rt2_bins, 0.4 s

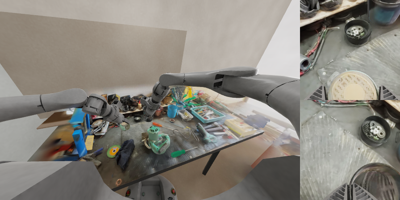R 348 45 159, 33 27 -90, 83 -54 14, 4. L 301 214 169, 57 -14 -81, -23 -97 0, 73. Base. Camera -228 27 631, 89 -2 -45, -2 -100 1

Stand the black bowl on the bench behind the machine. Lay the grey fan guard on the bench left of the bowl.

0 111 165 120 128 128 154 255 135 145 106 127 127 167 108 128 128 128
